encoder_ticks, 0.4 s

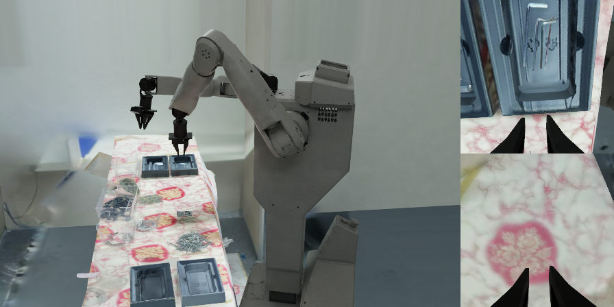R joints -96 -43 90 68 -13 -33 83, 752 -253 127, 12 19 -97, 98 -15 9, 18. L joints -33 174 33 -112 117 37 22, 478 -9 91, 2 -8 -100, -96 -29 0, 19. Torso joints -518. Base. Head 22 56. Camera -176 2013 866, 20 -92 -34, -98 -21 0
960,1553,3073,2826,1903,1672,2994,18,1673,4024,2421,777,3379,2471,2303,19,-518,0,0,2048,2296,2688

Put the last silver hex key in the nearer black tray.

960,1553,3073,2826,1903,1672,2994,18,1708,4010,2358,732,3397,2460,2300,21,-518,0,0,2048,2296,2690
